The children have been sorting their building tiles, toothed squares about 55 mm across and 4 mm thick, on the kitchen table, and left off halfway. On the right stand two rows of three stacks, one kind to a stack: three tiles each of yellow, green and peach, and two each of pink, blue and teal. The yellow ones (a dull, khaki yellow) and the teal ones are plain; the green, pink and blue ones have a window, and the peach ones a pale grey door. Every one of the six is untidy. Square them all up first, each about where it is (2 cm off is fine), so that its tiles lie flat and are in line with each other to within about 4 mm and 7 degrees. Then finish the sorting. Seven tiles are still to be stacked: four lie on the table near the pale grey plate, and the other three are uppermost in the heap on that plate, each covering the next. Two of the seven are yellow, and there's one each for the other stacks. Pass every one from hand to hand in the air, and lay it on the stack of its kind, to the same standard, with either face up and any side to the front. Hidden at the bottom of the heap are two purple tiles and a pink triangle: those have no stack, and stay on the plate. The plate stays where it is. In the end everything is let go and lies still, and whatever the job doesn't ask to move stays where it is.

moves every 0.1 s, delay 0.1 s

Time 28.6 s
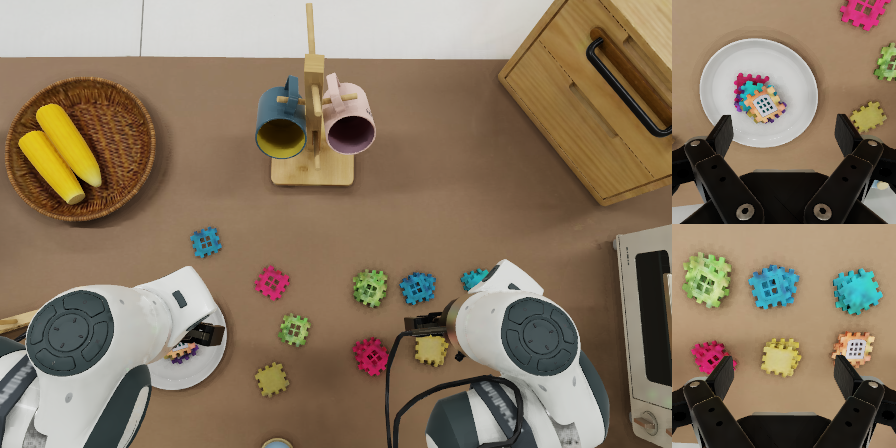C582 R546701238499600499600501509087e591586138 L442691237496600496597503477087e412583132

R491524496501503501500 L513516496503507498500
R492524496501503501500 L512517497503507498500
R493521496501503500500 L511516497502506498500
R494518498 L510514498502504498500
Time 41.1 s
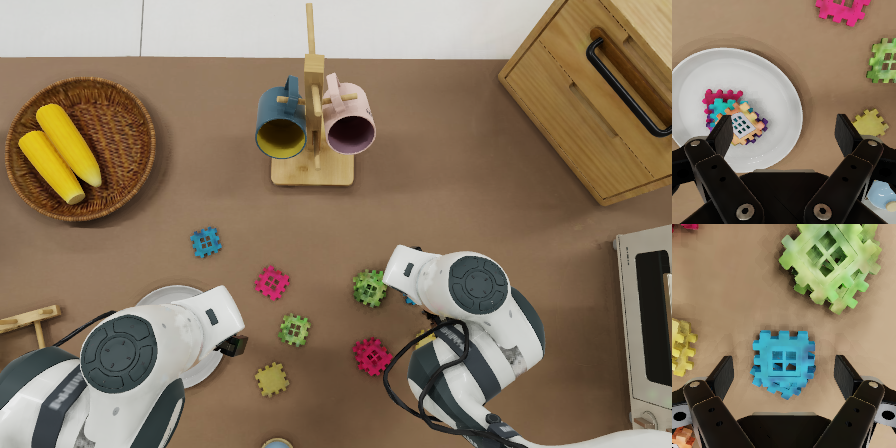C582 R540728251497600500463499593087e594596168 L448702235498600499595502469087e413584135

hold
hold
R500500500500500500460
R500500500500500500460
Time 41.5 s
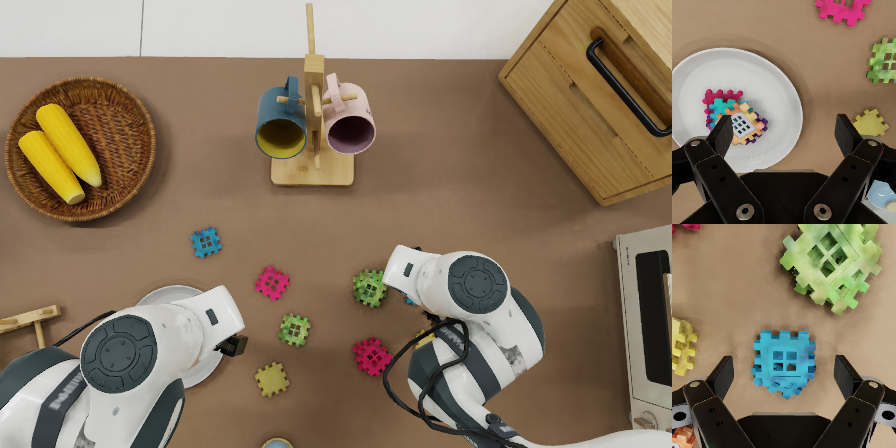C582 R540728251498600500463500593086e594596168 L448702235498600499595502469087e413584135

R500500500500500500460
R500500500500500500474
R500500499500500500490
R500501499500500500491
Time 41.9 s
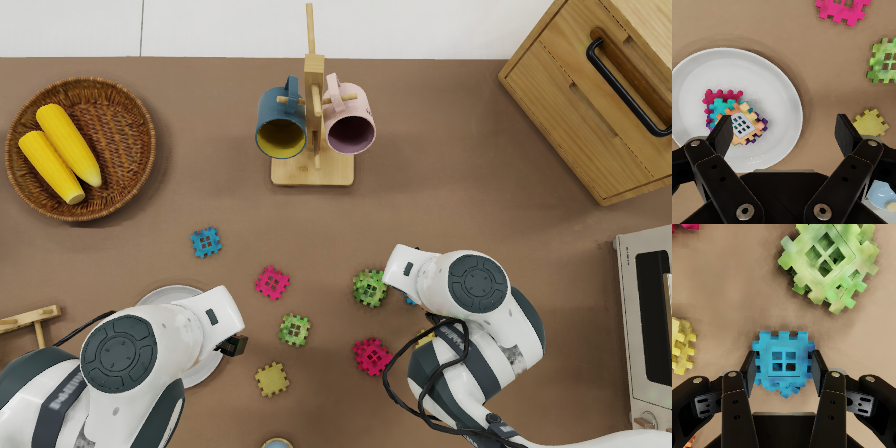C582 R540727252498600500463499593051e594596168 L448702235498600499595502469087e413584135

R500501499500500500491
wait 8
R500497499
R500494499
R502493499500507500490
R503493500500514500490
R504493500500521500490
R505493500500525500490
R506493500500527499490
